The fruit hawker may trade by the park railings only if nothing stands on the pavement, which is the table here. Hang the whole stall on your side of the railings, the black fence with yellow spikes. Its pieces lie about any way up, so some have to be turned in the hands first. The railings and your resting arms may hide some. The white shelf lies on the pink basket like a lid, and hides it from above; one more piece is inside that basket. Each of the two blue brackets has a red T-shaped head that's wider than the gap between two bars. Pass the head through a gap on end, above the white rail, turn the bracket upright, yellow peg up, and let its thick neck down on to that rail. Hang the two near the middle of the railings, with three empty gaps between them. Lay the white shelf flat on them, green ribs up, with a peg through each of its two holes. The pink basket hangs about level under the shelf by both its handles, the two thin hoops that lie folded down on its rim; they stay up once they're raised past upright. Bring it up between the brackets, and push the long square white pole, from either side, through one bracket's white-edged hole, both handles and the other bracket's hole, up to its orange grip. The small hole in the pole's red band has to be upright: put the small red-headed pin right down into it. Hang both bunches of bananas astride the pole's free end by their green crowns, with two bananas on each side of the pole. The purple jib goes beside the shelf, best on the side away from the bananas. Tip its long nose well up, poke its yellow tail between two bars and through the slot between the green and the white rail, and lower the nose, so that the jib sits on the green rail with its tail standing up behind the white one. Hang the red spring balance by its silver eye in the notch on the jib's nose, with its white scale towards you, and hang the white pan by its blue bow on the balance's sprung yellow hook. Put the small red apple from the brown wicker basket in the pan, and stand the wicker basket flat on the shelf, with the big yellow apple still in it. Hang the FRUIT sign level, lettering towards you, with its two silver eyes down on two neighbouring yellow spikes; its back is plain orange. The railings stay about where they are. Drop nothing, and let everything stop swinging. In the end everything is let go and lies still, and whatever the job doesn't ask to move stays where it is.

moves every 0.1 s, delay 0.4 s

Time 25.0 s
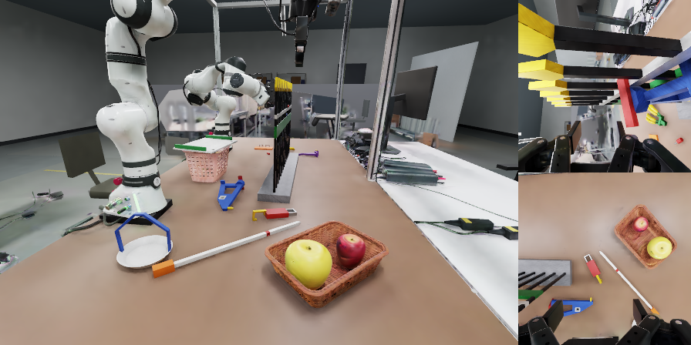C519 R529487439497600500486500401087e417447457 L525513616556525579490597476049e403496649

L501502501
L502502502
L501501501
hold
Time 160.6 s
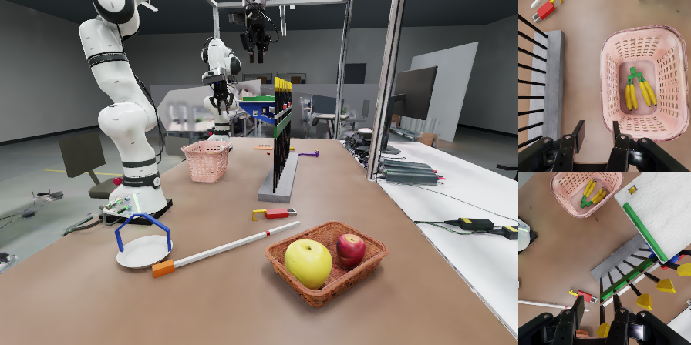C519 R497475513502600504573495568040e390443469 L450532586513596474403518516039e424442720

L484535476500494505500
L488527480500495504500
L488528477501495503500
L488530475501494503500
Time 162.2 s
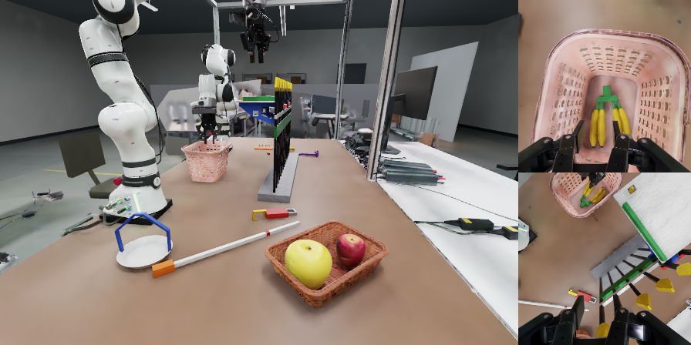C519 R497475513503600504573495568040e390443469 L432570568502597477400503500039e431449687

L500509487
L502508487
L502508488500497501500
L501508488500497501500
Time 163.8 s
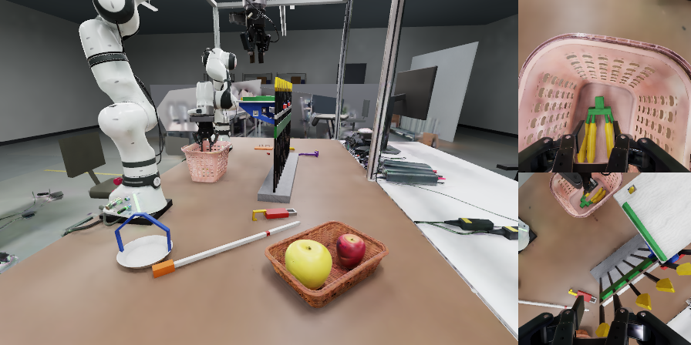C519 R497475513503600504573495568040e390443469 L429578561501597477400500496039e434454679

L499499502
L500499502
L501499502
L501499502
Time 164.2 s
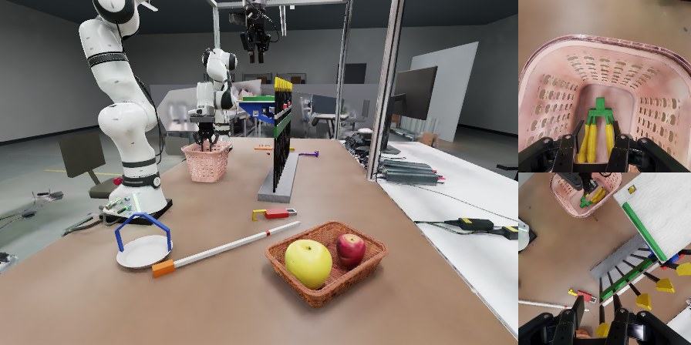C519 R497475513503600504573495568040e390443469 L429578561501597477400500496039e434455678

L501499502
L501499502
L501509499500499498500
L501519497499499496500
L501530494499498495500
L499537491499498495500
L497540487498498496500
L497540484497498496500
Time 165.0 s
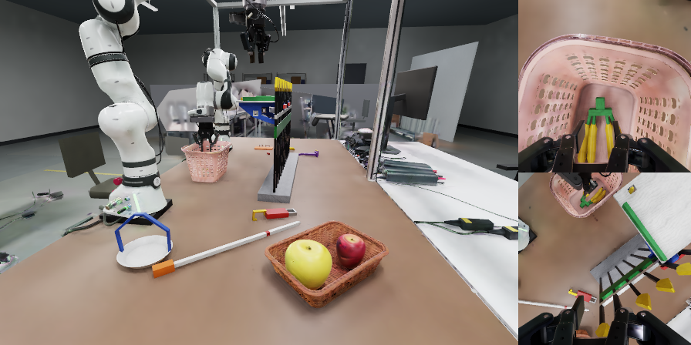C519 R497475513503600504573495568040e390443469 L430579561503597478400502495039e434456677

L498539483496498496500
L499538482496498496500
L499533483497499497500
L499529484497500498500
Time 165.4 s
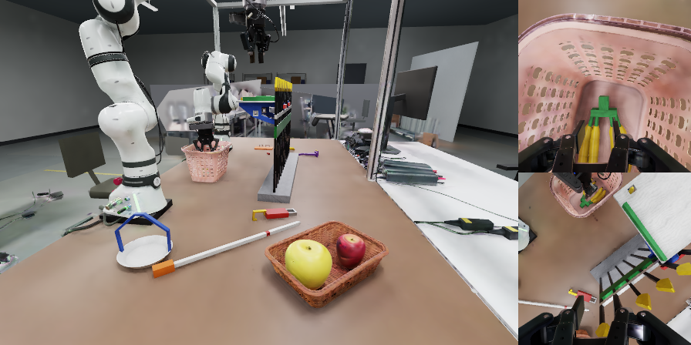C519 R497475513503600504573495568040e390443469 L430589561509597479401507493039e433459672

L500526485497500499500
L501524486497500500500
L501522487
L501521487
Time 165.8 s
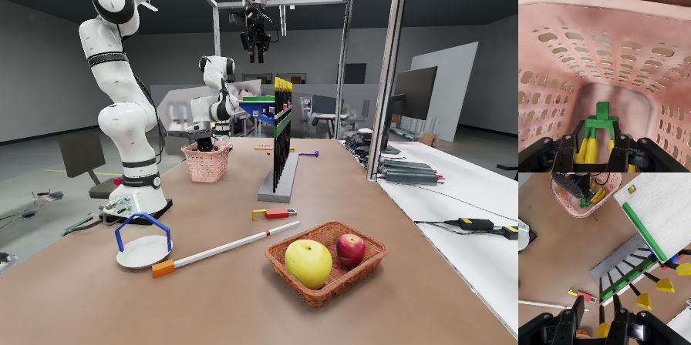C519 R497475513503600504573495568040e390443469 L430598559513597479401511491039e431464666

L499515489497501500500
L498510490497501500500
L497506492
L497503493
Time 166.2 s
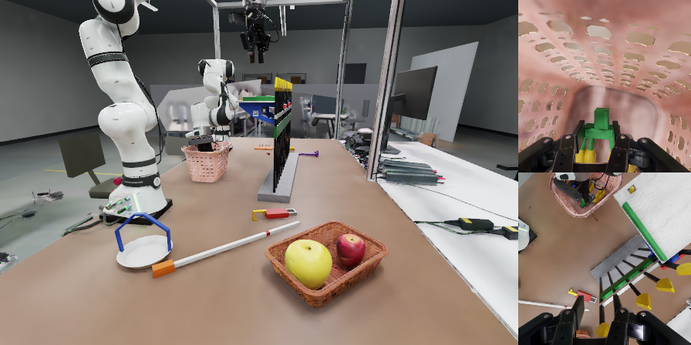C519 R497475513503600504573495568040e390443469 L431605557513597478401512490039e431468662

L498502494497501500460
L498503494498501500460
L498503496498501500463
L499503497499501500473
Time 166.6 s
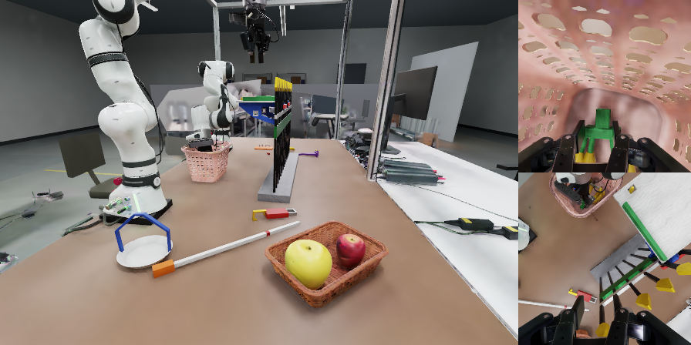C519 R497475513503600504573495568040e390443469 L431607556513597478401512490039e431470660

L499502498499500500483
L500501499500500500493
hold
hold
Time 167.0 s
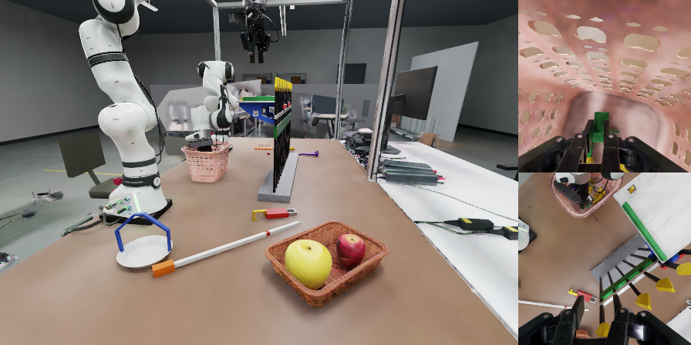C519 R497475513503600504573495568040e390443469 L431608554513596476401511491007e430471660

hold
hold
hold
hold
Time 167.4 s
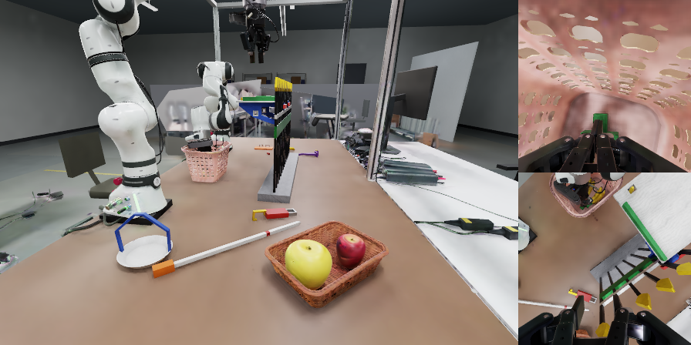C519 R497475513503600504573495568040e390443469 L431608554513596476401511491000e430471659

hold
L500493503
L500486504
L500470507
L499455510
L498443515
L498436521
L497435527
L497436530503501501500
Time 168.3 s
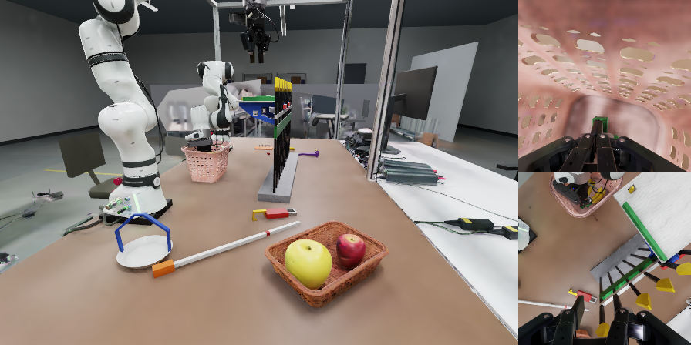C519 R497475513503600504573495568040e390443469 L431604553514596475401512491000e430469661

L497438532503501502500
L497440532503501502500
L497441531503501502500
L496442531503501501500
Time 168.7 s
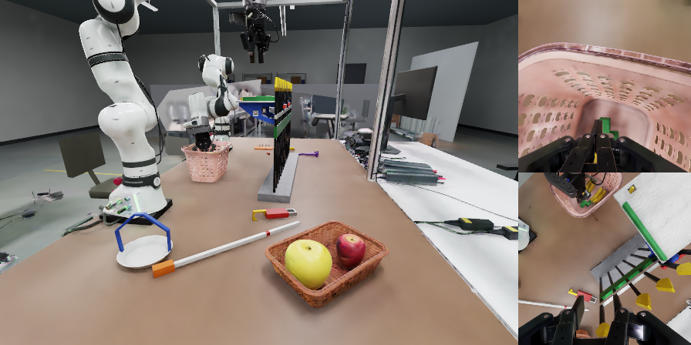C519 R497475513503600504573495568040e390443469 L430586553515595474401513490000e430461670

L496442530503502501500
L495443530503502501500
L496460526503502502500
L496477522502502502500
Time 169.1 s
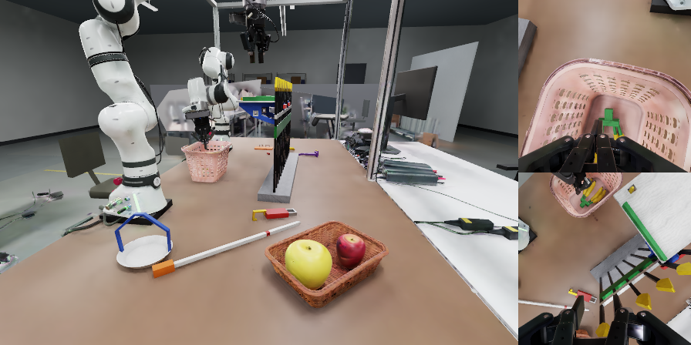C519 R497475513503600504573495568040e390443469 L430571556515595474401512489000e429454679

L497493519502502502500
L497502517503502502500
L497504515503501502500
L496502513502501502500
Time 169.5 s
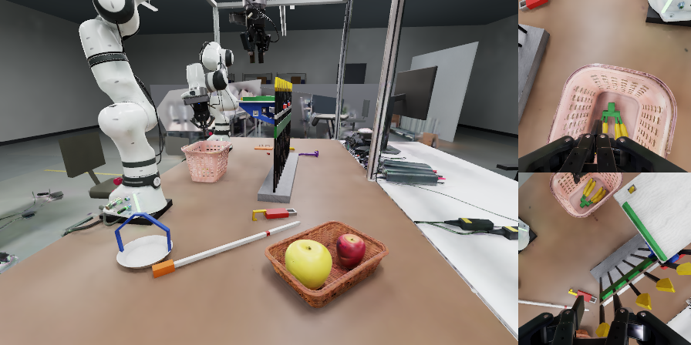C519 R497475513503600504573495568040e390443469 L430553560515595474401513489000e428449688

L497499511
L498497509
L499496506
L500497503
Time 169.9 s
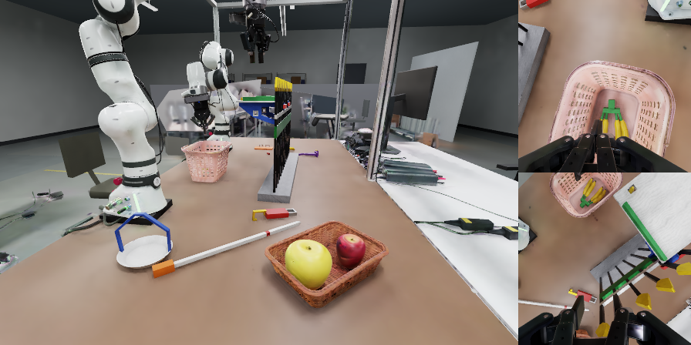C519 R497475513503600504573495568040e390443469 L429555562514596475401512490000e428448690

hold
hold
L500502498
L500502498
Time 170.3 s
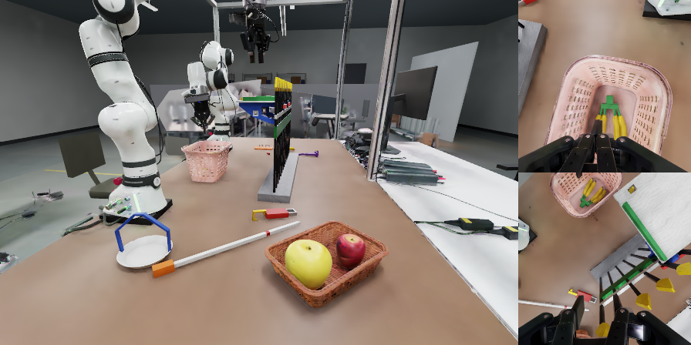C519 R497475513503600504573495568040e390443469 L429554564514596476401512491000e428447692

L500502498
L500501498
L500501498
L500501498
L500501498
L500501498
L499516497500501501524
L498531496500501501524
L497539495499501501522
L497546493498501501526
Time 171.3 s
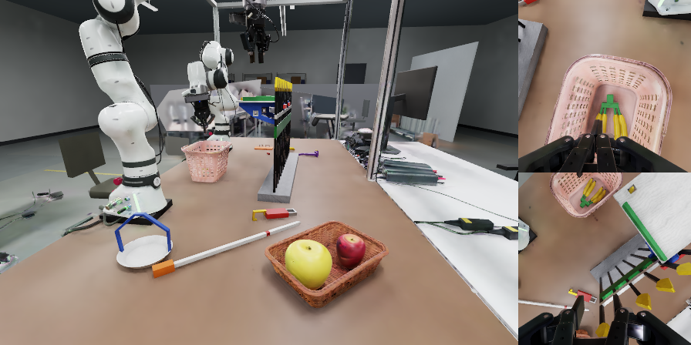C519 R497475513503600504573495568040e390443469 L429554564514596476401512491000e428447692

L498548491497501500517
L500543491497501499513
L501543490497500499506
L501544488497500499500
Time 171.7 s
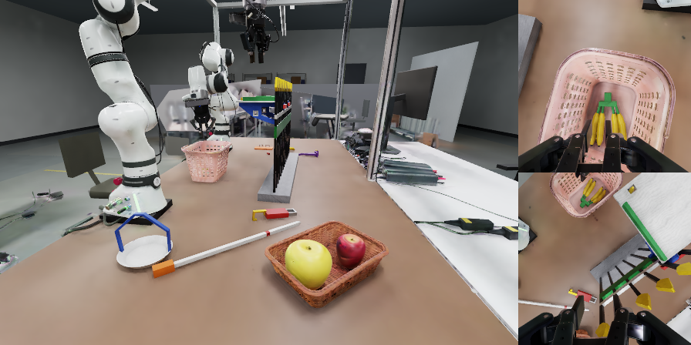C519 R497475513503600504573495568040e390443469 L428563565512597477401510492024e428449688

L501537489496500499500
L502539486497500499500
L503540484497500499500
L502530484497500499500
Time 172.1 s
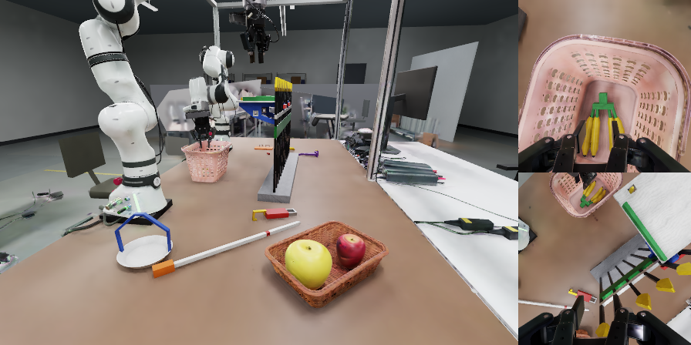C519 R497475513503600504573495568040e390443469 L428576564511597477401509493037e430453681

L502533481497500499500
L503535478497500498500
L502529480497500498500
L502530480497500498500
